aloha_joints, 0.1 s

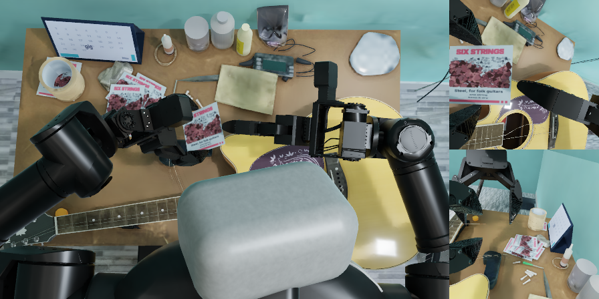R joints -4 -27 16 -109 -109 66 -29, 317 24 262, 13 84 -53, 14 -55 -82, 35. L joints -5 53 -32 -135 17 53 -35, 318 83 222, 17 -62 -77, -96 -26 0, 87. Camera 99 31 1308, 16 1 -99, 4 -100 0
[-0.080, 0.933, -0.557, -2.351, 0.294, 0.918, -0.614, 0.94, -0.078, -0.470, 0.276, -1.902, -1.900, 1.146, -0.506, 0.38]

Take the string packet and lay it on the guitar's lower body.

[-0.080, 0.933, -0.557, -2.351, 0.294, 0.918, -0.614, 0.86, -0.104, -0.416, 0.322, -1.861, -1.828, 1.136, -0.475, 0.24]
